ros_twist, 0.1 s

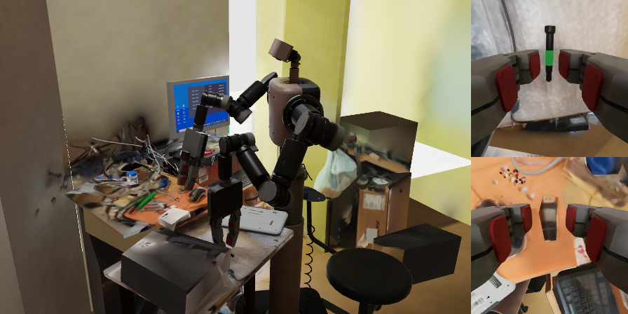R 485 -25 126, 25 15 -96, 42 -91 -3, 57. L 327 358 31, 0 0 -100, -79 -61 0, 33. Camera 440 1775 919, -10 -93 -34, -99 10 0

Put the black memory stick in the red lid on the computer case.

right_twist: {linear: {x: 0.001, y: 0.002, z: -0.006}, angular: {x: 0.00, y: 0.00, z: 0.00}}
right_gripper: {position: 0.056}
left_twist: {linear: {x: -0.004, y: 0.009, z: -0.010}, angular: {x: 0.00, y: 0.00, z: 0.00}}
left_gripper: {position: 0.034}
